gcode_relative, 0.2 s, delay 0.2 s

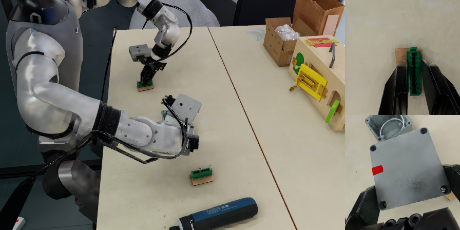R 268 -213 90, 16 67 -72, 97 -26 -2, 75. L 199 129 22, -50 -12 -86, -25 97 1, 14. Camera 224 -698 580, 6 76 -65, 100 -8 1

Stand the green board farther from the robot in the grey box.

T1 G91 G1 X0.0 Y0.0 Z0.0 A0.0 B0.0 C0.0 S60.0
T2 G91 G1 X4.7 Y-10.0 Z16.1 A0.0 B-0.1 C4.3 S0.0
